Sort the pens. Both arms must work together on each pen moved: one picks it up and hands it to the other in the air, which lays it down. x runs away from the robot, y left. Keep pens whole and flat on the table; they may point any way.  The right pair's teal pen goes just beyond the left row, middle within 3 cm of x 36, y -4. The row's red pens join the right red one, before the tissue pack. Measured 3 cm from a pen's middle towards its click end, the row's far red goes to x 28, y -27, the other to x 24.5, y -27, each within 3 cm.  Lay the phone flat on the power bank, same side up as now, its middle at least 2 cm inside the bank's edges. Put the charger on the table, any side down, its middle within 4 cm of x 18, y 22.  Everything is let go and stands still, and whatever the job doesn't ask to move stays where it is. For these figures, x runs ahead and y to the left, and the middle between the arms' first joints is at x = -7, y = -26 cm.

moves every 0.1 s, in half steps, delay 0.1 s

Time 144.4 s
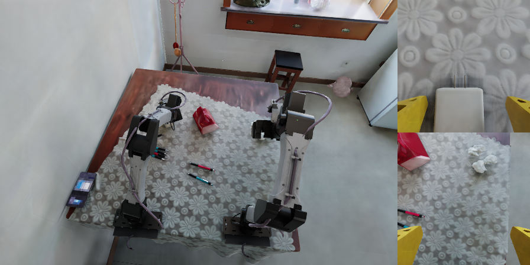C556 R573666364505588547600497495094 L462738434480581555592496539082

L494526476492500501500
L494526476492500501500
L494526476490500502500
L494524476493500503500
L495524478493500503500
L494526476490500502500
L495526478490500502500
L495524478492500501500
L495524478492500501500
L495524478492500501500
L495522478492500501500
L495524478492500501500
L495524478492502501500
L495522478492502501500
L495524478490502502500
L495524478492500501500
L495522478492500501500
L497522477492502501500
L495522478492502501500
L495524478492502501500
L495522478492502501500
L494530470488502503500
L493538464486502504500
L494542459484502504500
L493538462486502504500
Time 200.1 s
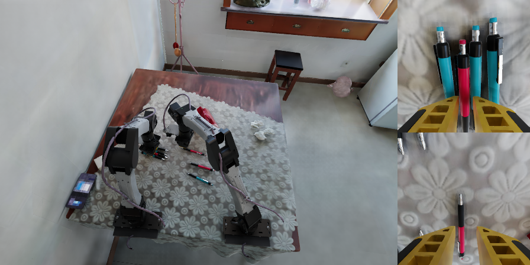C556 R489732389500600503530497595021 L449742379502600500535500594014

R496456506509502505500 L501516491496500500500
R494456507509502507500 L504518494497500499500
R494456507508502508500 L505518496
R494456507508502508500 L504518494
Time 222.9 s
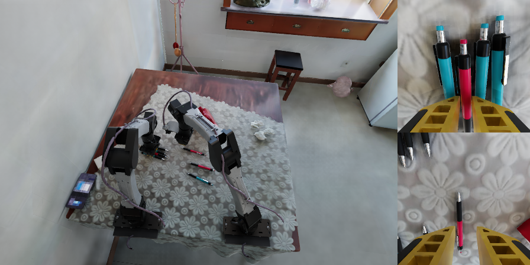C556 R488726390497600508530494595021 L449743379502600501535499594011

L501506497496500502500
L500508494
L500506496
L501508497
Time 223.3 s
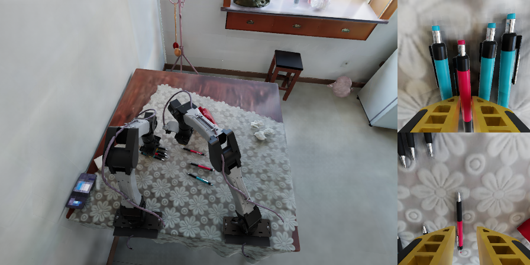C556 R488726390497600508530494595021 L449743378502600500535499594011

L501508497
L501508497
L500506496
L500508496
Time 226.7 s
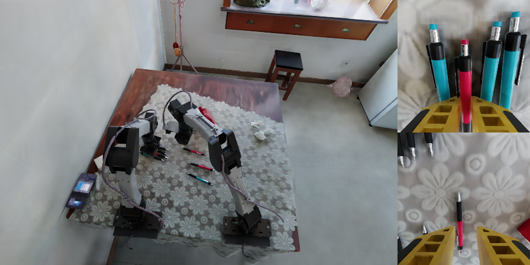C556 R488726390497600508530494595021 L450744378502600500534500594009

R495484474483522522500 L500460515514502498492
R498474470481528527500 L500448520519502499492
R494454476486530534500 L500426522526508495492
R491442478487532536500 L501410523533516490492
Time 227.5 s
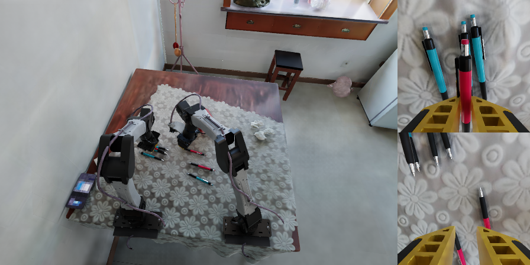C556 R488725382477597494552518584021 L451733380508599513544484588009

R489452474482532536500 L549444512534546473492
R490452472482530536500 L554446510536546472492
R491454473482530536500 L559446510536546472492
R491456473482530534500 L564446508536548472492
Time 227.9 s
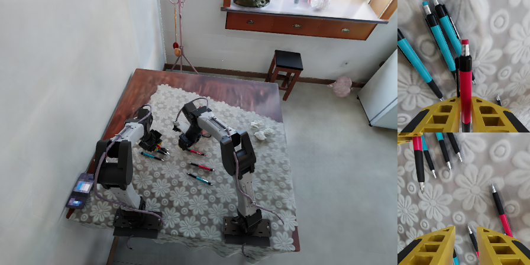C556 R488723378462592491561532573021 L457729381524595522559468575009

R492458475480530535519 L567446509536548472492
R490460476480530535519 L572446506537550469492
R493462477480530535509 L571448505537550469492
R493464477480530535500 L571448503537550469492
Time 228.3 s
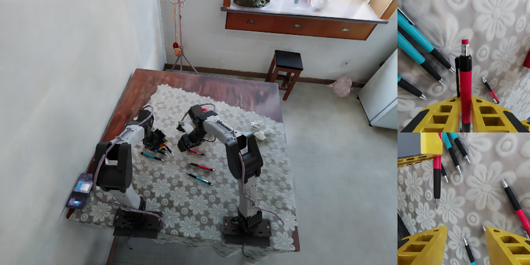C556 R487721375449585490565546560040 L465727383540588526568452556009

R493468479480528535500 L568450502538550471492
R494470481479528533500 L564454501538550471492
R496470484482520525500 L545462498529536477492
R496474486482520525500 L540472498527536476492
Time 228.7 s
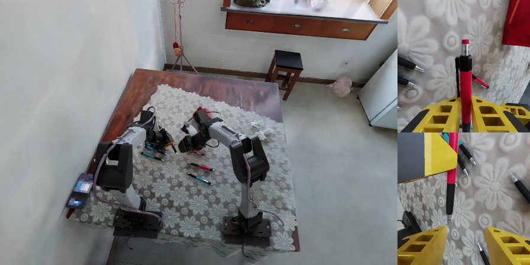C556 R486721373436577492566560545040 L473725384556578528571438533009

R494476492488520527500 L538482497527536476492
R496478491488518523500 L532486498524534479492
R498478490486514519500 L524490494520530481492
R498478494490512517500 L516490497521526483492
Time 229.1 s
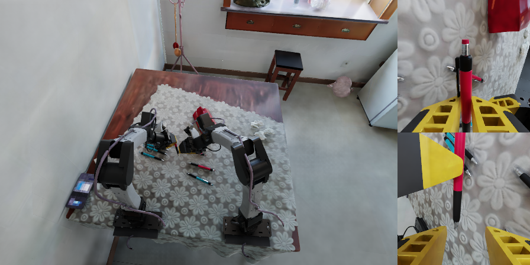C556 R486722372429570494565568535040 L478726384566571525569430518009

R499478498493512518500 L511492500519522483492
R499478498493510518500 L508494499519522483492
R499478498493510518500 L505494502519520483492
R498478496494508516500 L503490503518516486492
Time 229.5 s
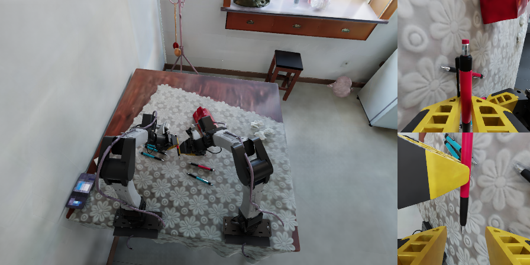C556 R486724372425566496562573528040 L480728383572567521567426507009

R500474496496504510500 L502482504514512487492
R499472498499502509500 L500478504513508490492
R498470501501500508500 L498476505511504491492
R500470500503500507500 L497476508511502491492
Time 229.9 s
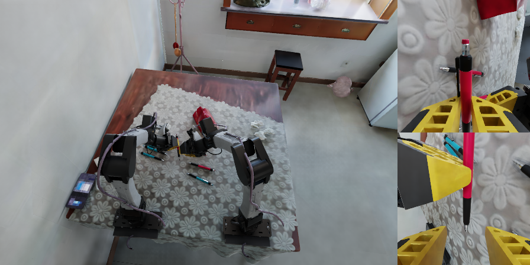C556 R486724372423564496562575524040 L481730383574564519565424502009

R500470500504500509500 L497476508509502492492
R500470500503500507500 L496476506509502492492
R500472500503500507500 L496476506509502492492
R501472502503500507500 L496476506509502492492
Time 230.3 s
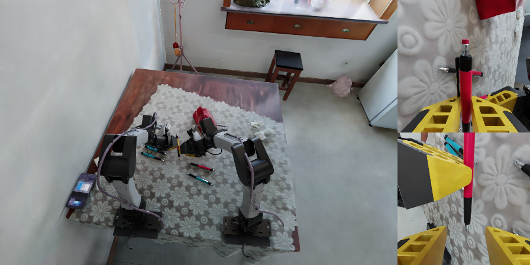C556 R485724372423564496562575523040 L481729383574564519565424501009

R501472502505498507500 L496478506509502492492
R501472502505498507500 L496478506509502492492
R501472502505498507500 L498480505508502494492
R501472502505498507500 L500480504508502494492
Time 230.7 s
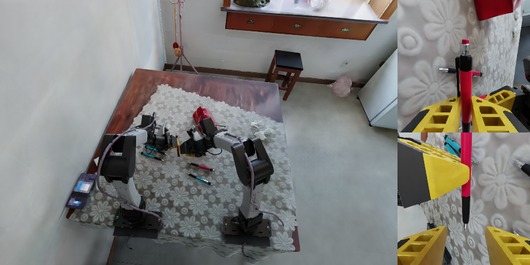C556 R485724372423564496562575523040 L480729383575563519564423500009

R501472502505498507500 L500482504507502495492
R501472502505498507500 L498482505507502495492
R498474501505498507500 L498482505507502495492
R498482501504498505500 L498482505507500495492
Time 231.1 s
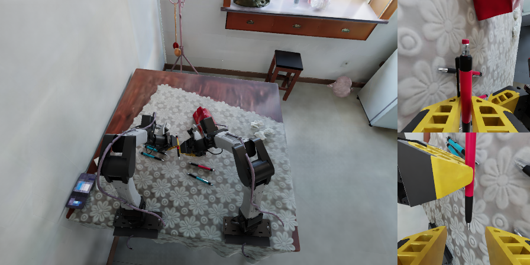C556 R486722372422563497560576523040 L480729383575563519564423500009

R498492501 L498482505507500495492
L498482505507500495492
L498482505507500495492
L498482505507500495492
L498482505507500495492
L498482505507500495492
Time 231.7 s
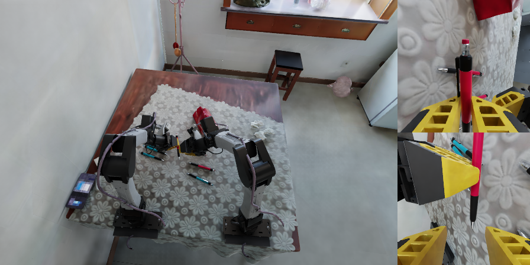C556 R485721372421562497559577524040 L480729383575563519564423500009

L499484503505500496492
L501486502
L501486502
L501488502
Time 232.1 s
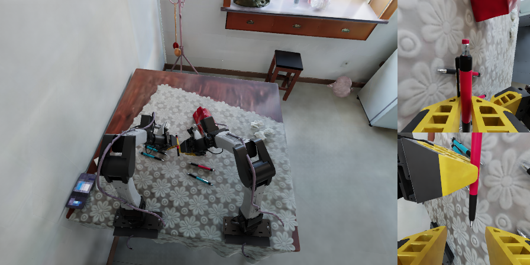C556 R485721372421562497559577525040 L480728384576561520563422499009

L501488502
R487510501 L501494502
R478520500 L500498500502500499492
R474530496 L502500499
R480538489491502495500
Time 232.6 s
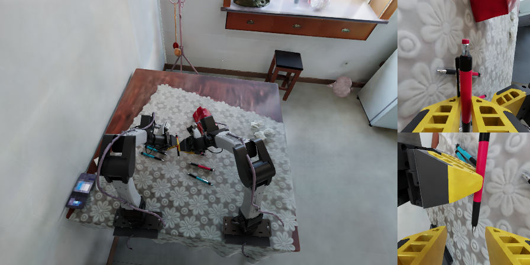C556 R484719374420560500557577529040 L480728384577561520563422499009

R482548484486502493500
R485556485486504493500
R485558485485504491500
R486558482485502491500
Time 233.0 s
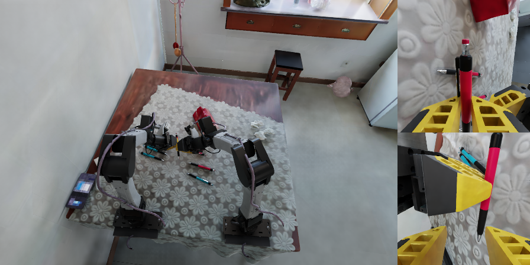C556 R481720374419558500556577530040 L480729384577561520563422499009

R487556484485502491500
R487556486488502492500
R487554486488504492500
R491550484487504490500
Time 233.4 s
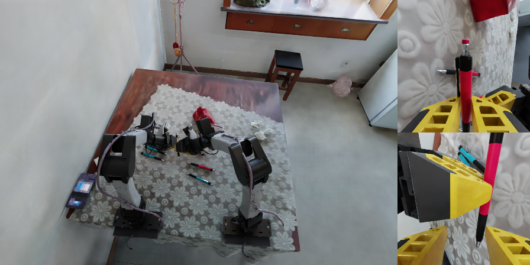C556 R479722374419558500556577530040 L480729384577561520562422499009

R495546483485504491500
R497544482487502490500
R497544484487502490500
R497544484488502492500
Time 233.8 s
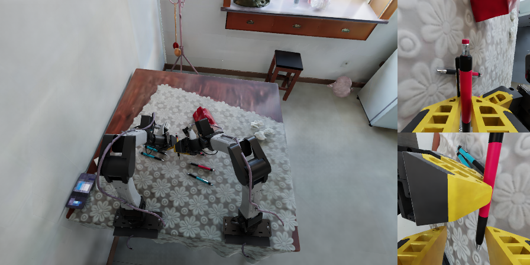C556 R479723374419559501556577529040 L480729384577561520562422499009

R497544484488502492500
R497544484488502492500
R497544484488502492500
R497544484488502492500
R497544484487500490500
R497544484487500490500
R497542484488500492500
R496540486488500492500
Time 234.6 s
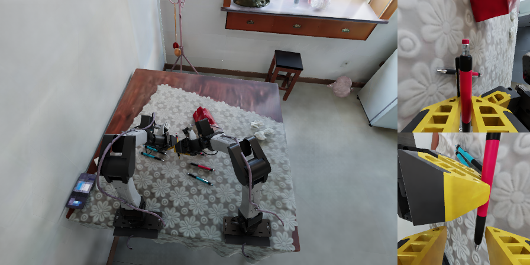C556 R479723374419559500557577528040 L480729384577561520562422499009

R496538486490500491500
R496538486491500493500
R496536486491500493500
R496536486491500493500
R496536486491500493500
R496536486491500493500
R496536486491500493500
R496536486491500493500
R497532488491502493500
R499522492493502494500
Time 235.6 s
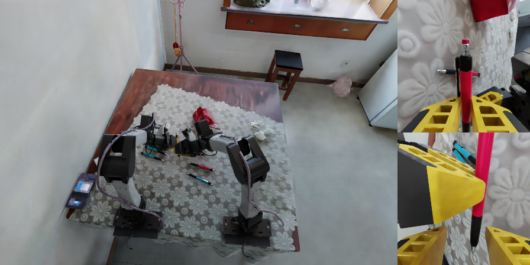C556 R479726373420560498558577527040 L480728384577561520562422499009

R500512496497502497500
R501508497
R501508497
R501506497
R501506497
R501506497
R499506498
R500504500
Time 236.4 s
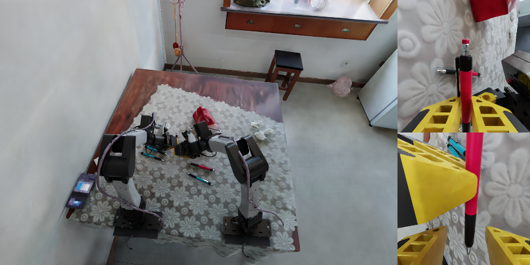C556 R479728372421561498559577526040 L480728384577561520562422499009

R499504498
R500504500497502499460
R499504498497502499460
R499502498497500499485
R496498495498498501491
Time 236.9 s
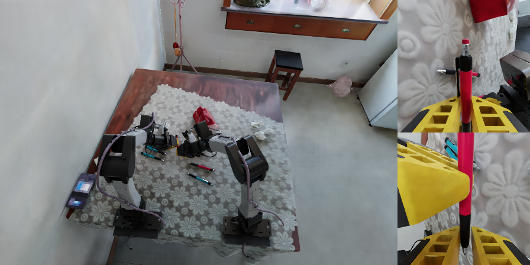C556 R479728373422562499560576525009 L480728384577561521562422499009

R496498495498498501491
R496498495498498501491
R496498495
R496498495
R496498495
R496498495
R496498495
R497498497
R497498497
R497498497
R497498497
R497498497
R497498497
R497498497
R497498497
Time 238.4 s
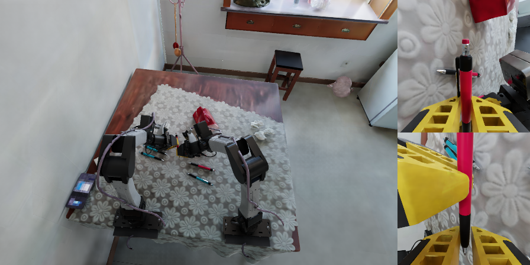C556 R479728373422563499560576524009 L480728384577561521562422499009

R497498497
R497498497
R497498497
R497498497
R497498497
R497498497
R497498497
R497498497
R497498497
R497498497
R497498497
hold
L498500501498500501528
L498500501498500501528
L498500501500500500519
R516502522504508498491
R517504525505510496491
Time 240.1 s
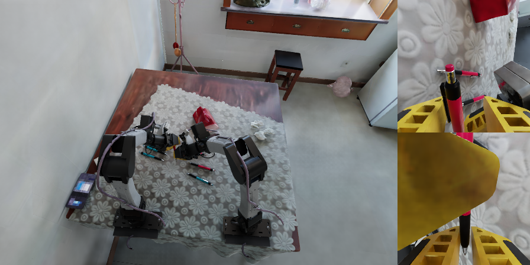C556 R476728369421560493557578525009 L480728384577561521562422499036

R516504523505508496491
R541494524509502490491 L476482495
R564486523513496484491 L453464487
R566476528520492485491 L448450496506500500500
R557468537531486487491 L447430507519504499500
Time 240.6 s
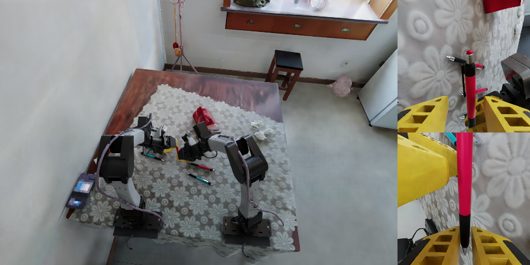C556 R482729367425565488562576522009 L476728380576563517563423507036

R550468535537480484491 L444424502518506497500
R544472533537480484491 L451432501518506497500
R549478534537476480491 L472450510521506498500
R554484531537474476491 L491464510518508497500
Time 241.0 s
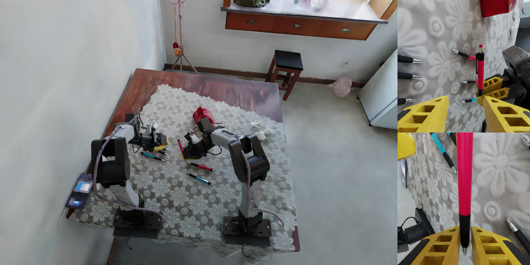C556 R488728366431571483563570534009 L467721378575564518564423506036

R560490533540470470491 L499474507514506496500
R563498532539468468491 L499476509511502495500
R565504531538466467491 L500478506507502495500
R569508530537466465491 L500478506507500495500
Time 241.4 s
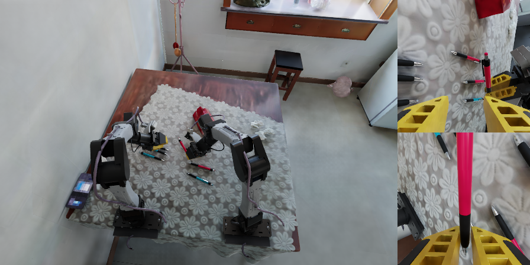C556 R494726366443580481563557553009 L466720379575563518564423502036

R571510529536466463491 L499478509507500495500
R573512528534466462491 L500480506507500495500
R574510527532466463491 L499480507507500495500
R574508527531466461491 L499480507507500495500
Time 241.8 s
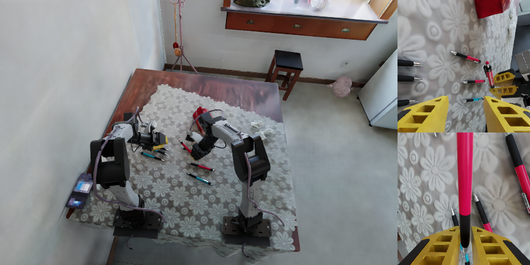C556 R501727366459589482558541571009 L466720379576563518564423501036

R576508525531466461491 L499480507507500495500
R576508525531466461491 L500480506507500495500
R574510521531466461491 L500480506507500495500
R576512516530464459491 L500480506507500495500
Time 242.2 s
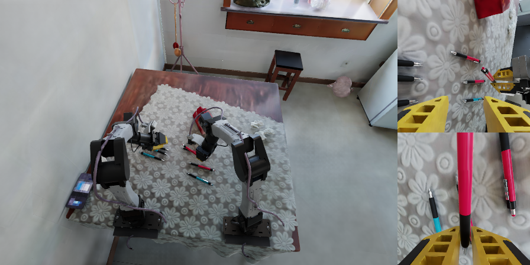C556 R509730367476596486548524584009 L466719379576563518564423501036

R576524509527468460491 L500480506507500495500
R568530508526472465491 L500480506507500495500
R558528508524476470491 L500482506506500498500
R548520506518484475491 L500486506
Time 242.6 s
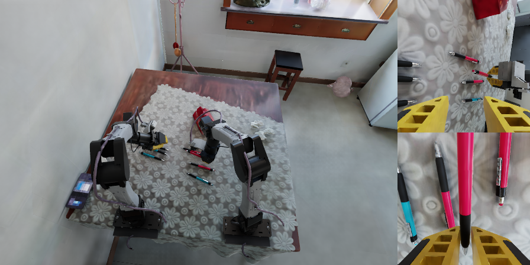C556 R517736367492599492536510593009 L466718379576562519563422501036

R535514507515490483491 L500490504
R530512509513496486491 L499494503
R526512506511498489491 L499494503
R525512502508500488491 L499494503
